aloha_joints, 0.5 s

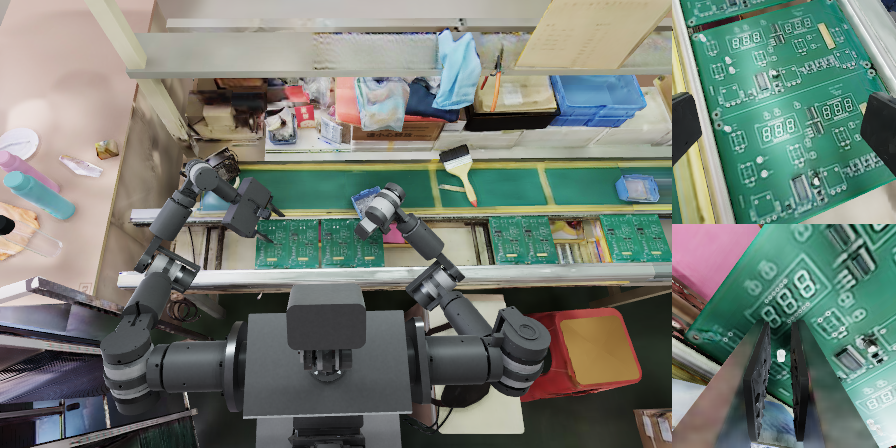R joints 145 -105 47 67 30 -109 8, 429 -151 123, 7 9 -99, -69 72 2, 10. L joints -133 -83 128 -78 -69 96 65, 414 160 175, -24 -58 -78, -94 35 3, 86. Camera -28 -3 1302, 37 -3 -93, -2 -100 2
[-2.327, -1.443, 2.226, -1.357, -1.206, 1.682, 1.132, 1.00, 2.535, -1.839, 0.825, 1.170, 0.519, -1.906, 0.142, 0.11]

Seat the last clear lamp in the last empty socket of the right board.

[-2.327, -1.443, 2.226, -1.357, -1.206, 1.682, 1.132, 1.00, 2.544, -1.840, 0.828, 1.180, 0.525, -1.922, 0.147, 0.11]
